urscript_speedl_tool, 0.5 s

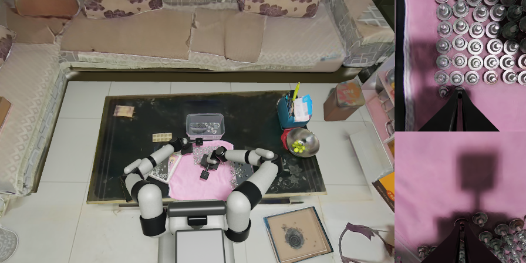R 88 1321 497, 0 100 0, -93 0 38, 4. L -26 1323 606, 34 94 5, 11 1 -99, 5. Camera 1345, 1 87 49, 100 -1 0

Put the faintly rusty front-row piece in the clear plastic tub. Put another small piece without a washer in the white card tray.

speedl(in_tool([0.003, -0.007, -0.081, 0.00, 0.00, 0.00]), a=5) # right
rq_move(255) # right
speedl(in_tool([0.026, 0.003, -0.079, 0.00, 0.00, 0.00]), a=5) # left
rq_move(255) # left
